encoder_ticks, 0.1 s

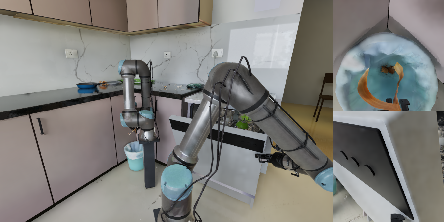R joints 66 -68 110 -87 -34 41, 524 -227 612, -2 92 -39, 100 2 -1, 0. L joints 171 -74 156 -177 -92 177, -81 690 415, 4 6 -100, 99 -10 3, 12. Camera -158 -838 1115, 24 92 -30, 97 -26 0
2801,1278,3301,1054,1664,2510,0,3996,1212,3826,36,1007,4059,12

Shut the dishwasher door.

2905,1281,3222,875,1701,2781,0,3987,1369,3824,-121,1004,4045,0
